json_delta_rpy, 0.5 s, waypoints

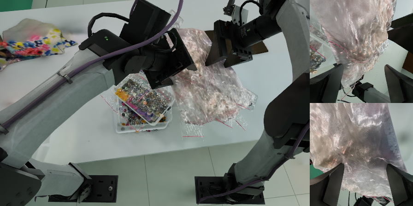R 353 -183 208, 18 54 -82, 26 -83 -49, 77. L 285 -63 246, 43 -55 -72, 16 -73 66, 76. Camera -16 3 701, 42 1 -91, 1 -100 0

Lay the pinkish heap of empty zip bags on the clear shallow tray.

{"right": {"position": {"x": -20.9, "y": 124.2, "z": 6.8}, "rotation": {"roll": 0.4, "pitch": 1.2, "yaw": 12.6}, "grip": 0.85}, "left": {"position": {"x": -25.1, "y": 105.8, "z": -25.8}, "rotation": {"roll": 2.0, "pitch": 1.2, "yaw": 16.2}, "grip": 0.86}}
